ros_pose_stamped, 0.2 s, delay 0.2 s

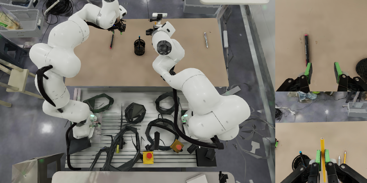R 496 -107 268, 79 4 -61, 5 -100 0, 6. L 591 154 113, 10 0 -99, -8 -100 0, 47. Camera -205 -1 1150, 31 1 -95, 0 -100 -1
right_pose: {position: {x: 0.4964, y: -0.1070, z: 0.2680}, orientation: {x: -0.898, y: -0.021, z: -0.440, w: 0.010}}
right_gripper: {position: 0.0062}
left_pose: {position: {x: 0.5910, y: 0.1540, z: 0.1130}, orientation: {x: -0.998, y: 0.042, z: -0.051, w: 0.000}}
left_gripper: {position: 0.0467}

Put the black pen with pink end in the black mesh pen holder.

right_pose: {position: {x: 0.5316, y: -0.0204, z: 0.2735}, orientation: {x: -0.861, y: -0.002, z: -0.509, w: 0.001}}
right_gripper: {position: 0.0000}
left_pose: {position: {x: 0.6358, y: 0.2004, z: 0.0571}, orientation: {x: -0.996, y: 0.053, z: 0.075, w: 0.006}}
left_gripper: {position: 0.0497}
